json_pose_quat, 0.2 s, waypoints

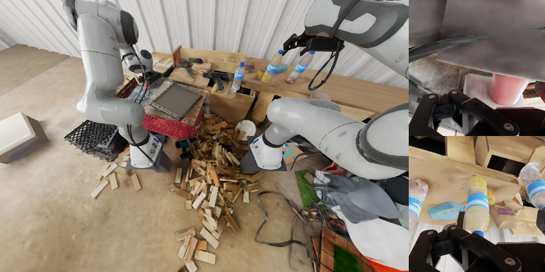R 348 -439 398, 47 1 -88, 2 100 1, 88. L 660 555 27, 36 44 -82, -76 65 0, 87. Camera -320 2 718, 49 1 -87, 1 -100 0
{"right": {"position": [0.348, -0.439, 0.398], "rotation": [0.242, 0.009, 0.970, 0.005], "gripper": 0.088}, "left": {"position": [0.660, 0.555, 0.027], "rotation": [0.270, -0.401, 0.866, 0.128], "gripper": 0.087}}

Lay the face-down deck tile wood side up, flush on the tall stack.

{"right": {"position": [0.345, -0.402, 0.379], "rotation": [0.229, -0.026, 0.973, 0.006]}, "left": {"position": [0.642, 0.536, 0.061], "rotation": [0.265, -0.392, 0.873, 0.119], "gripper": 0.088}}
